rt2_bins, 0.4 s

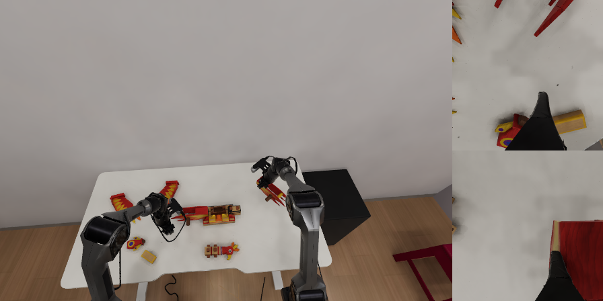R 480 -280 138, 21 13 -97, 62 -79 3, 41. L 307 204 103, -8 10 -99, -80 -60 1, 57. Camera -61 -56 1073, 63 -4 -77, -8 -100 -1

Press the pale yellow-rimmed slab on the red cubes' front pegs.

0 117 154 132 128 129 164 255 95 159 117 137 135 163 109
